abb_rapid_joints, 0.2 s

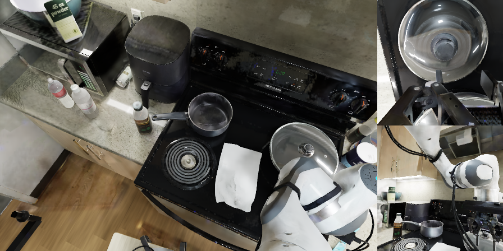R joints -19 -5 -22 -132 0 129 -26, 385 -329 203, 3 0 -100, 24 97 1, 53. Camera 148 8 1036, 45 12 -89, 26 -97 0
MoveAbsJ [-19.0,-4.6,-21.9,-132.2,-0.1,129.5,-25.6], vmax, fine, tool0;
g_MoveTo 53.3;

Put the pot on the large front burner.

MoveAbsJ [-18.7,-5.0,-21.1,-130.8,-1.7,126.2,-22.5], vmax, fine, tool0;
g_MoveTo 53.2;
